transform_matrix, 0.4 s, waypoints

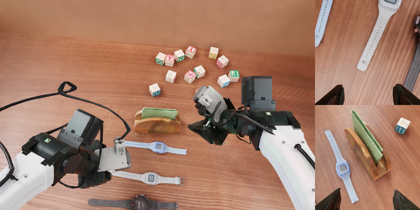R 372 -103 171, 33 64 -69, 88 -48 -2, 49. L 237 124 106, 19 -28 -94, -95 -31 -10, 43. Camera 40 -17 805, 50 3 -87, 10 -99 2
right matrix: 0.347 0.876 0.333 0.372 0.602 -0.481 0.638 -0.103 0.719 -0.021 -0.695 0.171; gripper: 0.049
left matrix: 0.266 -0.946 0.187 0.237 -0.908 -0.311 -0.280 0.124 0.323 -0.095 -0.942 0.106; gripper: 0.043

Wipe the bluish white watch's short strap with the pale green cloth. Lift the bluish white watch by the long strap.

right matrix: 0.141 0.976 0.165 0.402 0.774 -0.213 0.597 -0.066 0.618 0.044 -0.785 0.178; gripper: 0.048
left matrix: 0.077 -0.993 0.093 0.251 -0.986 -0.090 -0.144 0.105 0.151 -0.080 -0.985 0.102; gripper: 0.042
